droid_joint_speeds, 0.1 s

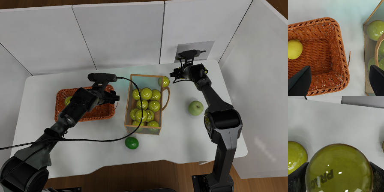R joints 3 124 -95 -2 35 -1, 547 -273 123, 50 3 -87, 12 -99 3, 64. L joints -32 98 -80 14 49 -27, 395 121 223, 45 -8 -89, -15 -99 1, 75. Camera 28 -35 956, 43 -2 -90, -8 -100 -1

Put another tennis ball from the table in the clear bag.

[0.36, -0.19, -0.53, 0.00, 0.58, -0.23, 0.50, 0.31, 0.19, -0.05, 0.30, 0.13, -0.82, 0.24]
